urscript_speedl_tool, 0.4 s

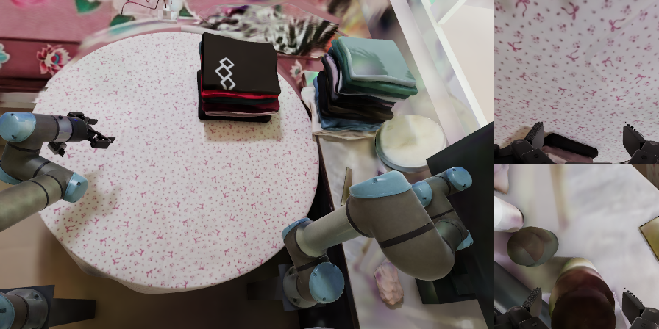R 838 1021 353, 0 100 0, -71 0 70, 87. L -289 975 536, 44 76 47, -73 -1 69, 87. Camera 1128, 19 89 42, 98 -21 0

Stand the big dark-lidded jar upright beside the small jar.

speedl(in_tool([0.006, 0.013, -0.189, 0.00, 0.00, 0.00]), a=5) # right
rq_move(0) # right
speedl(in_tool([0.000, 0.000, 0.000, 0.00, 0.00, 0.00]), a=5) # left
rq_move(0) # left
